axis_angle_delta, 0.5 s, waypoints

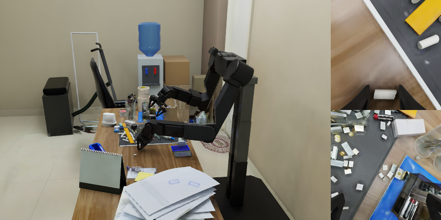R 446 -228 101, 57 0 -82, 48 -81 33, 99. L 542 145 14, 38 -24 -89, -52 -86 0, 35. Camera 533 1733 824, -8 -94 -34, -100 9 0

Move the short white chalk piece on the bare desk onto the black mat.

left position: 2.2 6.3 6.6; rotation: -0.06 -0.14 0.99 13.5; gripper: 2.3
